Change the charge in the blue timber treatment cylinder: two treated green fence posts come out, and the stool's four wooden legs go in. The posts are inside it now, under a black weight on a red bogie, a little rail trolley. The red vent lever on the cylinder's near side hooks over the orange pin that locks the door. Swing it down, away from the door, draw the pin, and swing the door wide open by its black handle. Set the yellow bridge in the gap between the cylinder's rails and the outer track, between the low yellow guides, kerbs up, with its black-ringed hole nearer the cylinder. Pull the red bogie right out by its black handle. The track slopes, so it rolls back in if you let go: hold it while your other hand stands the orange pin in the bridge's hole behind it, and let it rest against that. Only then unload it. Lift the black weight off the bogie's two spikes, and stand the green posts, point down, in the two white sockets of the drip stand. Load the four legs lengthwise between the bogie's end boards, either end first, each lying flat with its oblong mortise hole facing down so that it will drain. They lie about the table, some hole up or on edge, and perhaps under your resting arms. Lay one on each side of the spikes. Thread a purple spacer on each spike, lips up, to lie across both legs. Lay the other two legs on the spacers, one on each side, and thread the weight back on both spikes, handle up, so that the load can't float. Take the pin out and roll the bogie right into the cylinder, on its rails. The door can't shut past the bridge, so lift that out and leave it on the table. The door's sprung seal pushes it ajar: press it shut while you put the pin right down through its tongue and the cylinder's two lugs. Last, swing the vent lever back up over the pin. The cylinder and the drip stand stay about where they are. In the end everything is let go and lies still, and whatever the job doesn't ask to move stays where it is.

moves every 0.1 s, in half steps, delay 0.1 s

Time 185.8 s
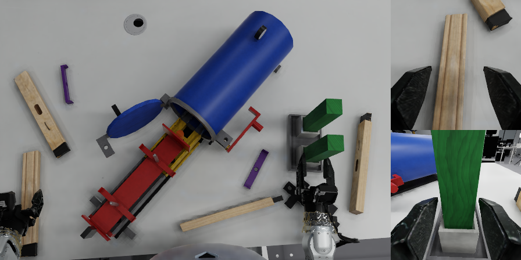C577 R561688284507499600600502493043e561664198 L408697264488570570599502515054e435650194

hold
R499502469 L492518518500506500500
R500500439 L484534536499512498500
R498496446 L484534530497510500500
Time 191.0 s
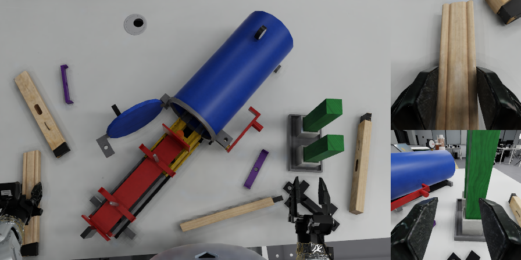C577 R553676270506499600600501494043e558652184 L406706269491572569599503510035e433654202

hold
L497498500
L497498500
L497498500
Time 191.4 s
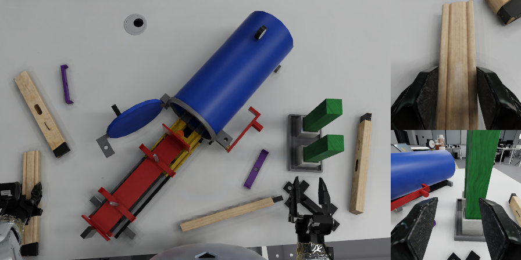C577 R553676270506499600600501494043e558652184 L406706269492572569599502510035e433654202

L497498500
hold
hold
hold
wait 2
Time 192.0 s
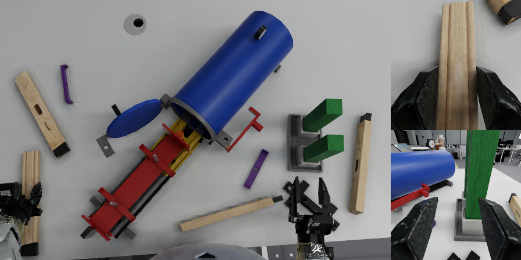C577 R553676270506499600600501494043e559652184 L405706269491571570599502510035e433653201

hold
R472498498499486498500 L500468500
R443496499495470497500 L500438500
R449496500495474497500 L503446503
R452496500496474498500 L509446519505504496490
R448498498495472497500 L511438528509506492490
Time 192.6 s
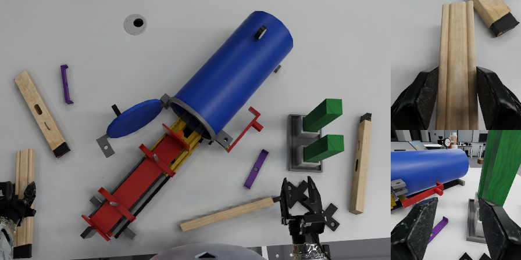C577 R546675269493502600600499507043e561650185 L405697270492571570600502509035e431649200

R446498499496472495500 L513436526509508492490
R449496500496472495500 L528444532509510489490
R452496500495470497500 L542448538508512488490
R449496500495470497500 L551448543509514486490
